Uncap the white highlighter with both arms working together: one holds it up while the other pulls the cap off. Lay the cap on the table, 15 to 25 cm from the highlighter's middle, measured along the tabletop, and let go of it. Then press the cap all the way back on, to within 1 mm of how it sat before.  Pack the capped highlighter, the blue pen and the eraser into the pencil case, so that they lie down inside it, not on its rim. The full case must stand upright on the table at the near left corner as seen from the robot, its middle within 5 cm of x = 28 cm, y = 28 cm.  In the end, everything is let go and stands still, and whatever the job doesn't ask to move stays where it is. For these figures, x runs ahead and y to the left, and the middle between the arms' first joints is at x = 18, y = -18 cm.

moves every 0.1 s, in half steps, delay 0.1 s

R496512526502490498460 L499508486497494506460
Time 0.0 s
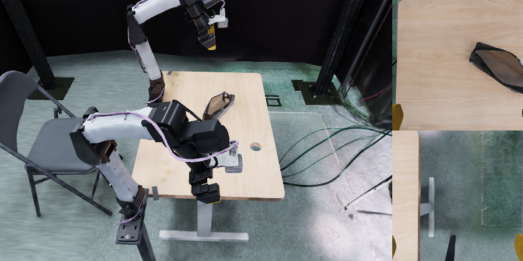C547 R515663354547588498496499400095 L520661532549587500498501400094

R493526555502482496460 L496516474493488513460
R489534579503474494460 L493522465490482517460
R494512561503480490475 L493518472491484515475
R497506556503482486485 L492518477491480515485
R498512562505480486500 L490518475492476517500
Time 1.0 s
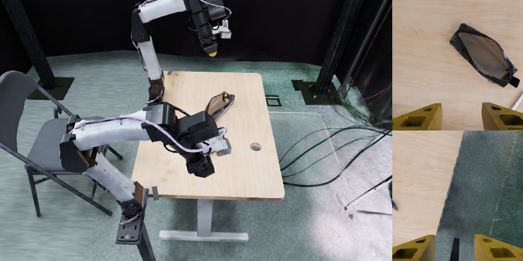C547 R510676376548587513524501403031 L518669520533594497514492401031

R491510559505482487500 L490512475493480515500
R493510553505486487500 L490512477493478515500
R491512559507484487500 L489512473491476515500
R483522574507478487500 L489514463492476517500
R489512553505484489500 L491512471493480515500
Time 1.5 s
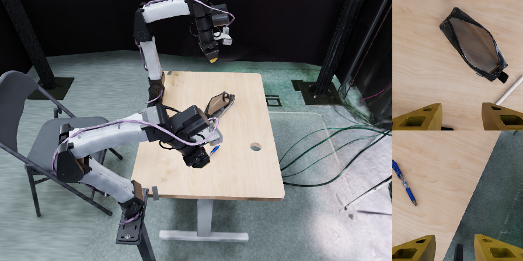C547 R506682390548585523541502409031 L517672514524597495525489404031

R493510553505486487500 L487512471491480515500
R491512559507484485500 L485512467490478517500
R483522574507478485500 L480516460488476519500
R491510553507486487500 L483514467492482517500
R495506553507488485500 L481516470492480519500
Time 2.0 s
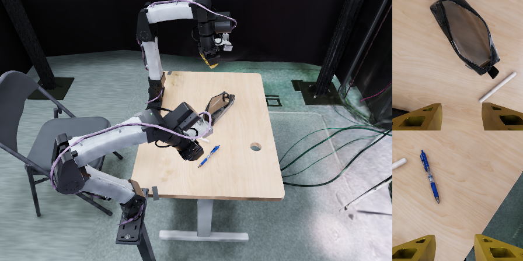C547 R500689403545583533556503417031 L516676507516599493536487408031

R495508559507486485500 L477518468490480521500
R486518570507480485500 L475522464490478523500
R493512553507486487500 L475520470492482521500
R498508546507490487500 L476520474492484521500
R502504542507492487500 L476520478494484519500
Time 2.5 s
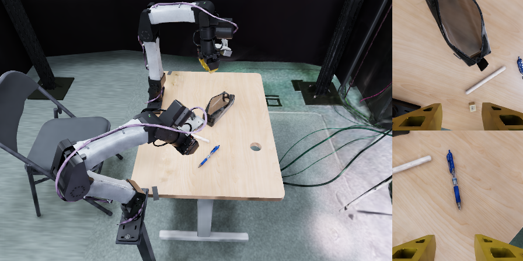C547 R496694413543581540566502425031 L514678502510599489546486412031

R500506542507490489500 L476520478494486519500
R501506534505492491500 L476518480496488518500
R503502530505494491500 L478516484497490516500
R502500526505496493500 L481514488497492514500
R502500522503496494500 L483514490497492514500
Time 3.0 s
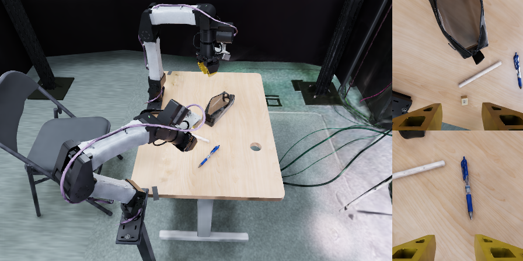C547 R494697420542578546573501431031 L512680498504599485553485417031

R504502520503498494500 L483512492497494512500
R502502520503498494500 L483512490499494512500
R502502520504496496500 L483512490499494512500
R503500516 L485510491499496510500
R505496510 L487510495501496510500
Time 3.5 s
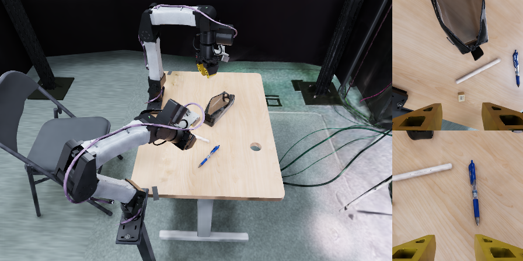C547 R494699424542577548575501434031 L511681497502599484556486418031

R503496508 L488510497501498510500
R503496506 L488510497501498508500
R503496506 L488508499501500508500
R503496506 L490506499501500506500
R500498504 L494502499
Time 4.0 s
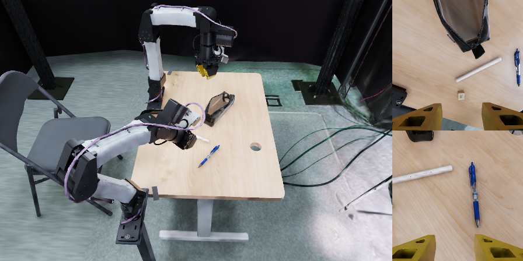C547 R494698424542577549575501434031 L510682496500599484557487419031

L496502500
L496502500
L496502502
hold
hold
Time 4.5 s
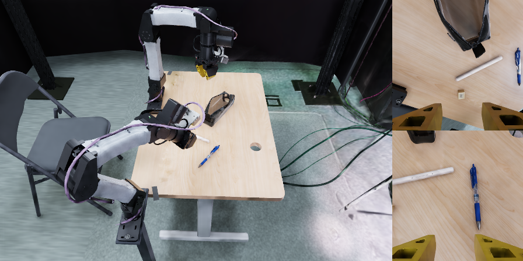C547 R494698425542576549575501434031 L510682496499599484557487419031

hold
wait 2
R496508518498516502500
R491518537499532506500
R489524551499546508500
R499518550501558508500
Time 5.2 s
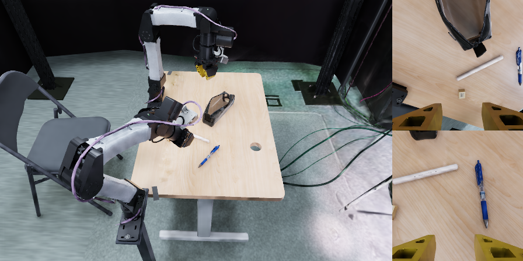C547 R491702429542579545572501431031 L510682496499599484557487419031

R509504551505566506500
R511498551506568503500
R508506547504570504500
R504512540501568506500
R501516536499568508500
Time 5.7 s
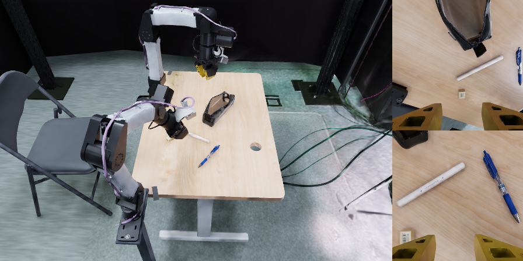C547 R488707441549582531549503413031 L510682496499599484557487419031

R499518534499568508500
R495520533497566508500
R491522531495564509500
R490522527493564507500
R490524525491564507500
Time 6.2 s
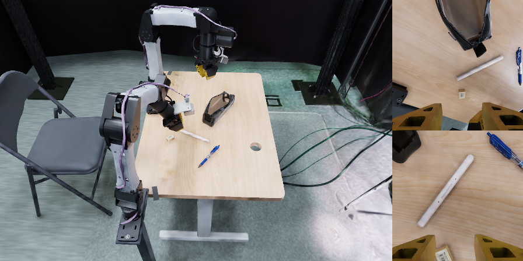C547 R486712455550586511511506401031 L510682496499599484557487419031

R488524521489562509500
R488526517487562509500
R485524509485558509500
R484524501483550510500
R481522492481542510500
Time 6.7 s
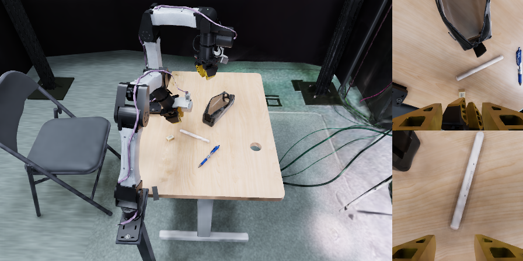C547 R484717469547588496475508403031 L510682496499599484557487419031

R484514477481530510500
R484512475481524510500
R486510477483522510500
R486512483483520508500
R486514483483518508500
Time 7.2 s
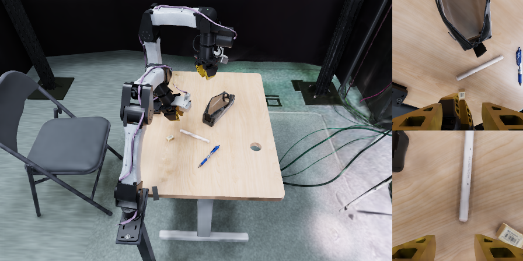C547 R483719473542590487458507409031 L510682496499599484557487419031

R486516479481516508500
R486514481481516510500
R486512479481514508500
R487510473481510508500
R489508465480506506500
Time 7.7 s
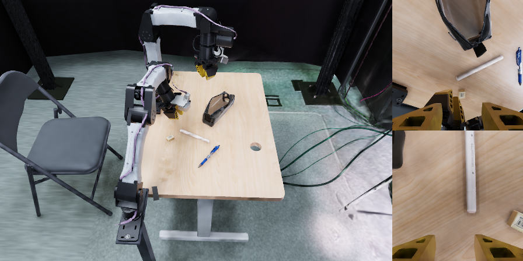C547 R482721476539591484450506414031 L510682496499599484557487419031

R491504465480504506500
R493504469482502506500
R493504470482500506500
R493506472482500504500
R496504474484500503500
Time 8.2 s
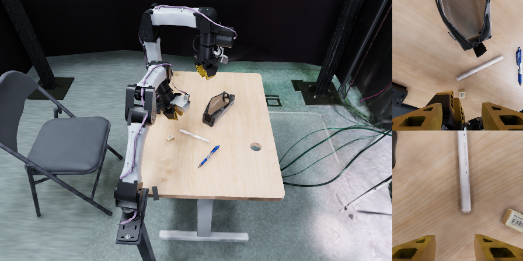C547 R481721475537591481448503415031 L510682496499599484557487419031

R496504478488500503500
R497500484492500503500
R499498490
R499498494
hold
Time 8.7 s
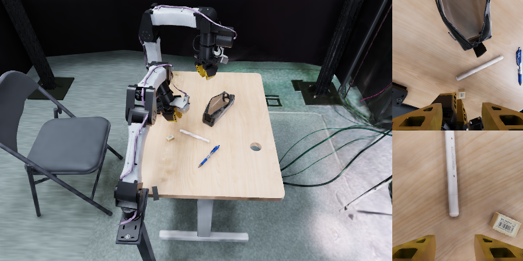C547 R481722472536590476448498415031 L510682496499599484557487419031

hold
hold
R508528499500496500505
R512550497500492500505
R514556499502492500500
R517542512510492497500
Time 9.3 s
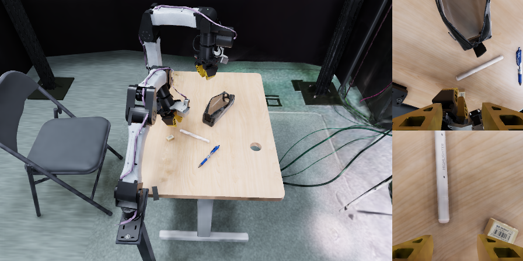C547 R480728469535589471449492414035 L510682496499599484557487419031

R522522522516494497500
R524516520516496495500
R522506518514496495500
R520500516514496495500
R517502512512496495500
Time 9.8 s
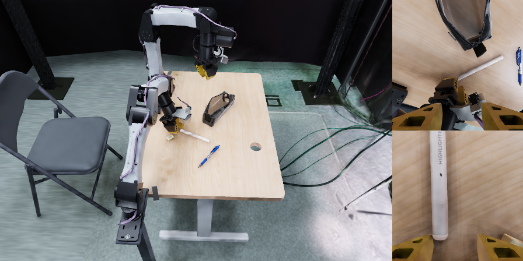C547 R482736469535590473451493413035 L510682496499599484557487419031

R519500510510498495500
R519498510510498495500
R521502510510498495500
R521506510510498495500
R521506510508500495500
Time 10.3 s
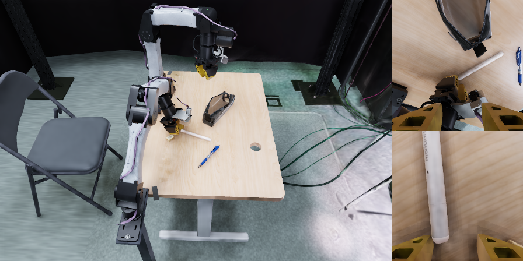C547 R482738468535590474452494412035 L510682496499599484557487419031

R521506510508500495500
R521506510508500495500
R521506510508500495500
R521504510508500495500
R521504510508500495500
R517504508506500495500
R513504507
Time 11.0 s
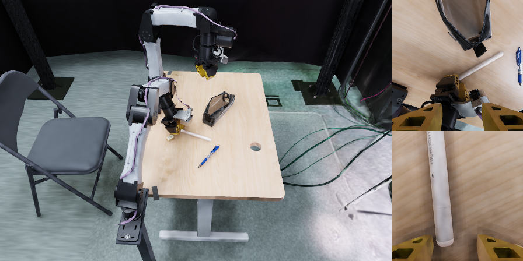C547 R483738469536590476452495412035 L510682496499599484557487419031

R508504503
R506504503
R506504501
R506504501
R504504502
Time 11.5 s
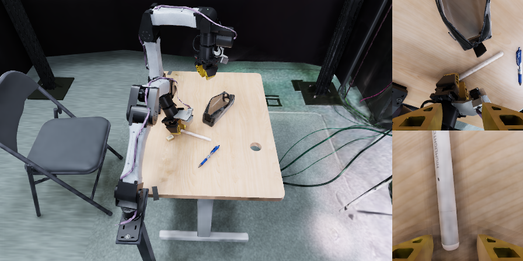C547 R484738469537590477452497412035 L510682496499599484557487419031

R504504502
R502504500
hold
hold
hold
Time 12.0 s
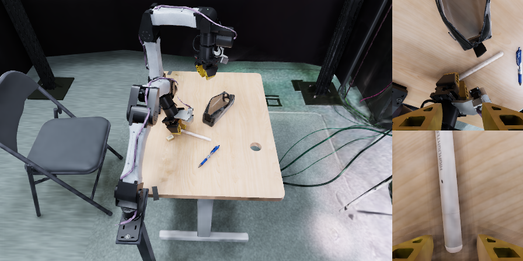C547 R485738470538590478453498412035 L510682496499599484557487419031

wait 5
R500504498500500502465
R500504498500500502465
R495504494498500502487
R493504495498500504490
R493502495498502504490
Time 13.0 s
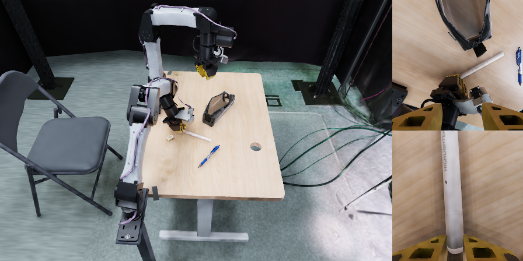C547 R485738470539590479453499412011 L510682496499599484557487419031

R493502495498502504490
R493474495498500504490
R493442493498498504490
R493414493498496504490
R495388490498482502490
R495366490502470500490
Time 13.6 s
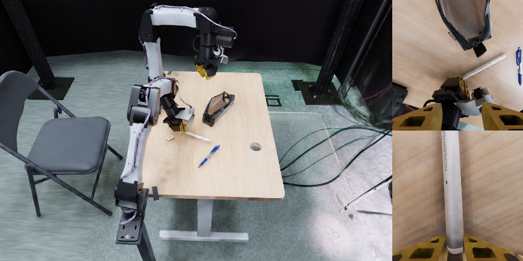C547 R486736469537590476453496412011 L510682496499599484557487419031

R495368488504468500490
R496372480504460498490
R498384474500454498490
R499398470498448496490
R502402478502444496490
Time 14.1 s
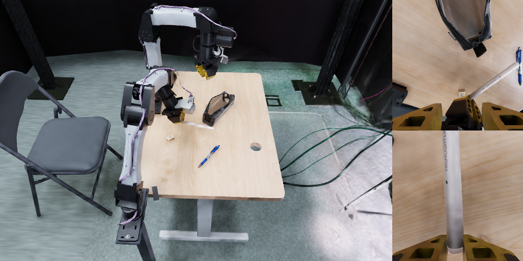C547 R485718465539591485472496404011 L510682496499599484557487419031

R504418482506442495490
R505432486508442495490
R505448491508440495490
R502458498510440497490
R500462502512440497490
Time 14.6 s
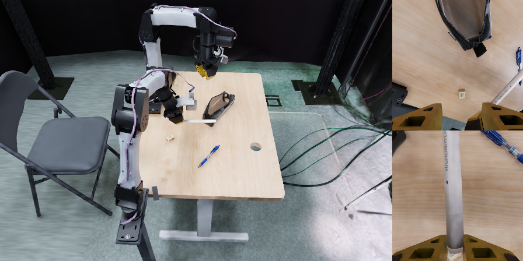C547 R486710458541591494501493400011 L510682496499599484557487419031

R500462502514440497490
R500460504516438497490
R501458506516438497490
R501458510516438497490 L494514474495488513500
R499460510516438497490 L487528451488478523500
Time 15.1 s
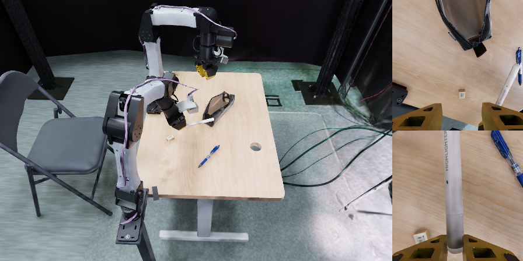C547 R487711450537592508537493408011 L510682496499599483558487419031

R499462508516438497490 L481540429483468532500
R499460506516438497490 L480548419479464538500
R497458510518440494490 L485544421479462536500
R495458514518446494490 L487536427481464532500
R494460517516452495490 L490528437482468528500
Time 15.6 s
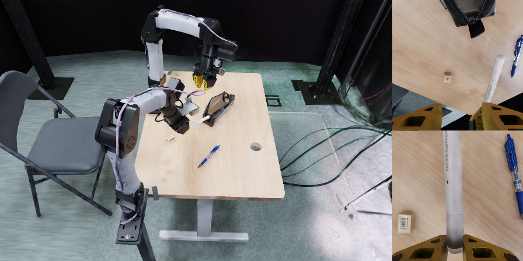C547 R488711445530593520565496424011 L506690485484595474572493431031

R494462521516464495490 L494516454488476519500
R496462520516470497490 L494514462490480517500
R496462518516474497490 L495514466491482515500
R498460518516476497490 L493518467492484517500
R496460518516478495490 L493516469492486517500
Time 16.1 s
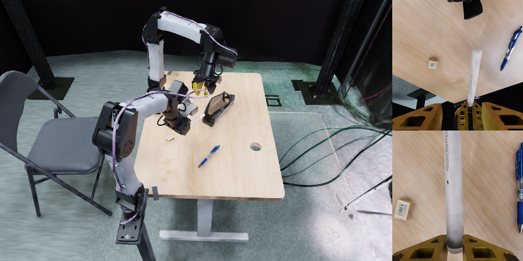C547 R488711444525594525577497436011 L505693478480592465580495440031

R496460518516480495490 L493516472493488515500
R496462516516482495490 L494514474493490515500
R497462516516482495490 L492514475493490515500
R498462518516484495490 L494512474495490513500
R498462520518488494490 L494510480497492510500
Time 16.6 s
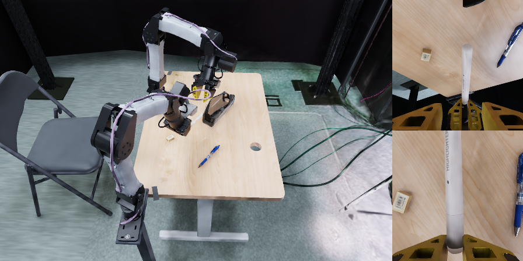C547 R488710443522594528583497444011 L504695474477589460584498446031

R498462522518490494490 L495508486497496508500
R498460522516492495490 L497506490499496508500
R498460524516494495490 L495506492499498508500
R498460524516496495490 L495506492499498508500
R500462522516496495490 L495506492499498508500
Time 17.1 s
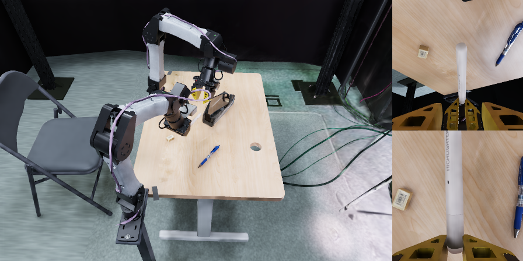C547 R487710442521593529585498447011 L504696472477588459585498448031

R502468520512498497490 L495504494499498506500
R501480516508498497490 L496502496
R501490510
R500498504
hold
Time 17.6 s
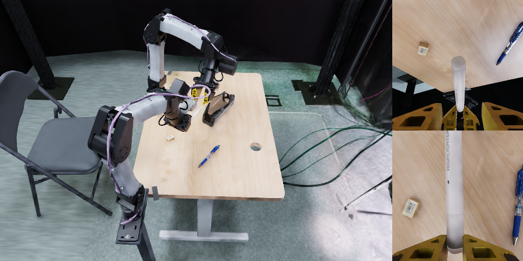C547 R488706445523591536585499447011 L503696471474587458586501449031

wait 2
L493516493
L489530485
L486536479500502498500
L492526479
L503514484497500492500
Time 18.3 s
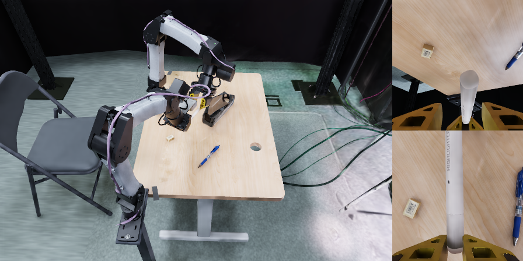C547 R488705445523591536585499448011 L500702470471587460585504448031

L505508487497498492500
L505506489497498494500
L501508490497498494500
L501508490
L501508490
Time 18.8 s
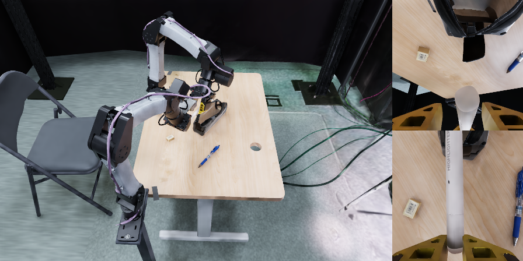C547 R488705445523590536585499448011 L499706467472587459585504448031

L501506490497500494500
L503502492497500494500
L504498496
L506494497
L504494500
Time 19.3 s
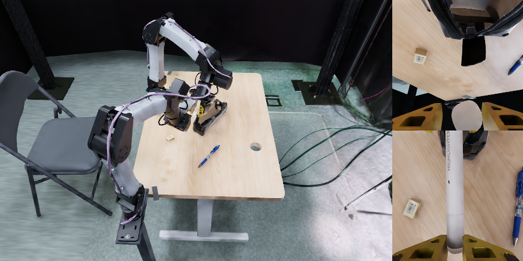C547 R488705445523591536585499448011 L499708466472587459585503448031

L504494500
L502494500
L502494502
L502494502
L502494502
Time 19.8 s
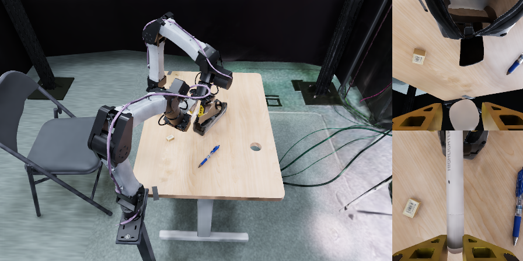C547 R488705445523591536585499448011 L499708466473587459585502448031

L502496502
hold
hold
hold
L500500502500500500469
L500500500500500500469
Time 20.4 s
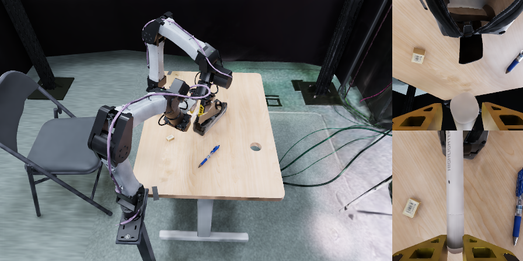C547 R488705445522591536585499448011 L499707466473587458585501448021

L500500500500500500488
L500500500500500500489
L500500500500500500489
hold
R484512475489500507490 L509506515508498495490
R469524449475500514490 L519512530517496490490
R469526447473500517490 L519514528517496490490
R455532424464500521490 L526518542525494488490
R440542397452500529490 L535526557533492483490
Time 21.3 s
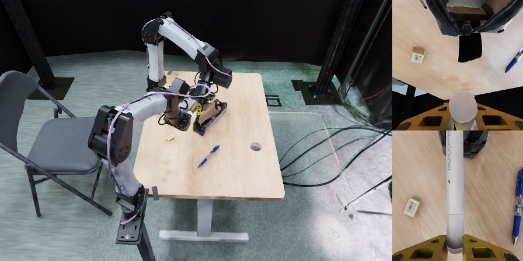C547 R488705445522591535585499448011 L499707466474587458585500448012

R440544395450500529490 L536528559535492483490
R438546391452500529490 L535528557535494483490
R435548387452500529490 L535530557535494485490
R431548380452500527490 L535532557535494485490
R431548380452500527490 L535532557535494485490
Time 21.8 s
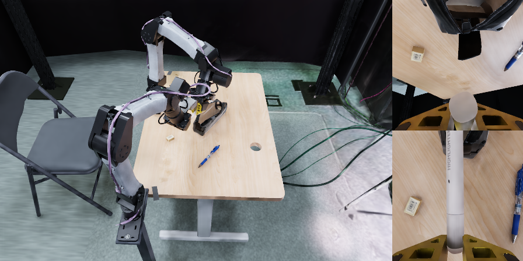C547 R488704445522591535585499448011 L499706466474587458585500448012

R431550380452500527490 L535532557535494485490
R433550382452500527490 L538532559535492485490
R428550374452500527490 L538532561535492485490
R430548376452500527490 L538532559535494483490
R433542384460500524490 L533528551529494485490
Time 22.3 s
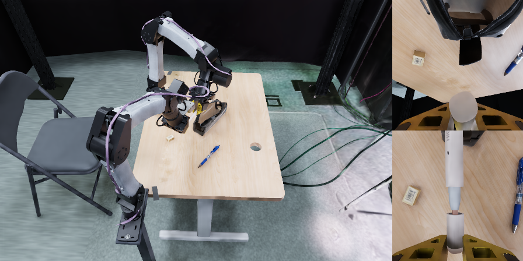C547 R484707439518594528586499448011 L501707469478590463586500449012

R450520416477500514490 L514516523516500495490
R472498454504502500490 L501502506496504504490
R489486485521502488490 L498492498481508512490
R480512506525502488490 L496486498473508517490
R470542519521502488490 L493480493472508519490
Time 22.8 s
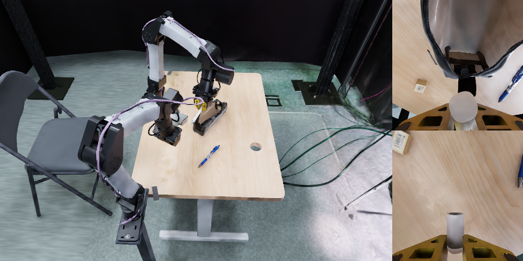C547 R477709427514597521586499449011 L505710476483594471587501452012

R460568522517504492490 L491474487469510517490
R462574524517508490490 L490474481473510513490
R468566527521512488490 L492476479479508508490
R475556530523514486490 L492480477483506508490
R490534527521514488490 L494482478484504505490
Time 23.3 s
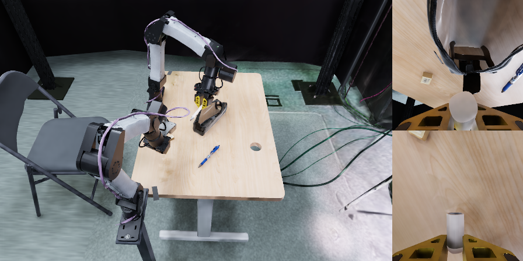C547 R467722429515595526588499452011 L505709478476590464586502449012

R500532522517514490490 L496484480486502505490
R505534516513514493490 L496484480488502505490
R501544506509510493490 L497486484490500505490
R500540502506510495490 L497492488492500503490
R504526502506508495490 L495496492
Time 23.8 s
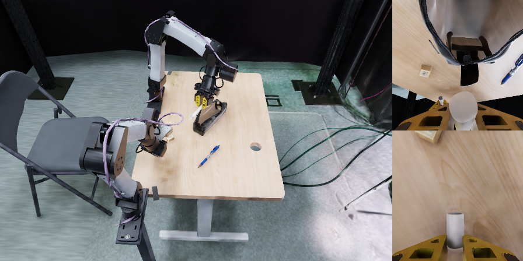C547 R463730433519592533586500450011 L505707476474588460585501448012

R508520503506508495490 L498500496
R508520497506506495490
R507526493502506496490
R507528491502506496490
R507528491500506496490
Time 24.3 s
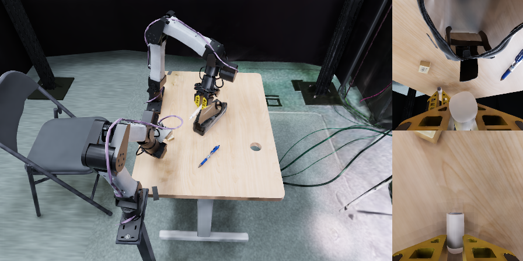C547 R463734434520591535586501449011 L504707475473587458585501448012

R505526491502506496490
R505520491502506496490
R505514491502504496490
R507510491500504496490
R507508489
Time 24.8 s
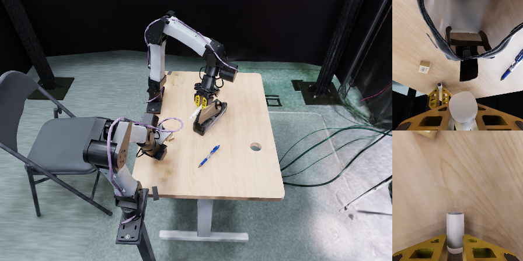C547 R463736434521591535586501448011 L504707475473587458585501448012

R507510487498504496490
R507508487
R505508489
R503506494
hold
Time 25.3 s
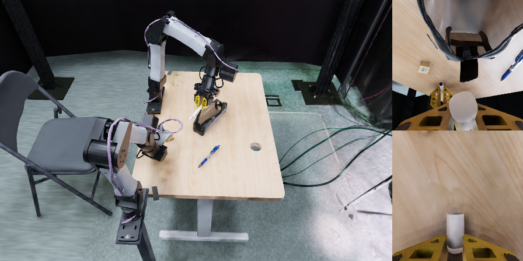C547 R464737433522591534585499448011 L504707475473587458585501448012

hold
hold
hold
hold
R500500498500500502523
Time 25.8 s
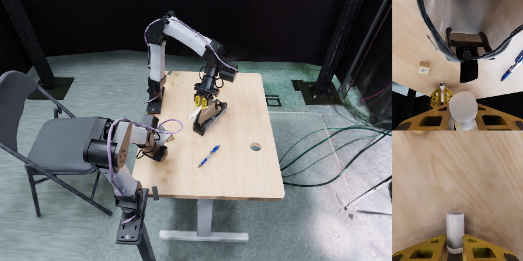C547 R464737433523591535585499447011 L504707475474587458585501448012

R498500498500500502523
R498500498500500502518
hold
hold
hold
